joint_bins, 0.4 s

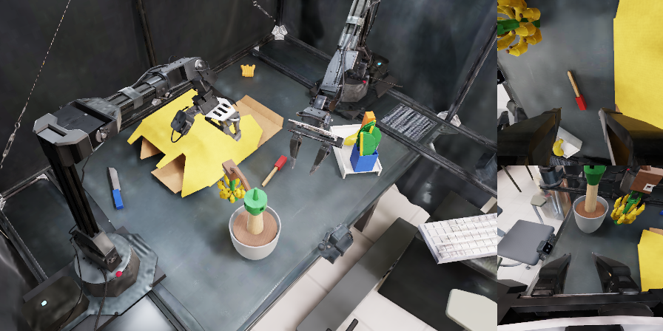R joints 21 0 39 21 -4 -17, -160 -29 133, -26 77 -58, 96 29 -4, 42. L joints 14 7 6 -20 70 -157, 20 48 181, -31 -20 -93, 95 -13 -29, 41. Camera -510 512 918, 45 -44 -78, -71 -71 0

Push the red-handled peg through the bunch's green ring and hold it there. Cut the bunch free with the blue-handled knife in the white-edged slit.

110 125 134 112 154 134 171 145 118 148 136 129 120 169
